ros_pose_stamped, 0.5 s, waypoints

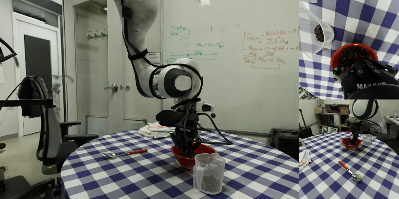R 593 -81 32, 0 0 -100, 0 100 0, 6. Camera 40 -391 294, 75 65 -8, 66 -76 0
pose: {position: {x: 0.5928, y: -0.0806, z: 0.0320}, orientation: {x: 0.000, y: 1.000, z: 0.001, w: 0.002}}
gripper: {position: 0.0065}

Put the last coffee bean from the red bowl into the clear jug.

pose: {position: {x: 0.5828, y: -0.0933, z: 0.1100}, orientation: {x: 0.010, y: 1.000, z: 0.000, w: -0.003}}
gripper: {position: 0.0000}
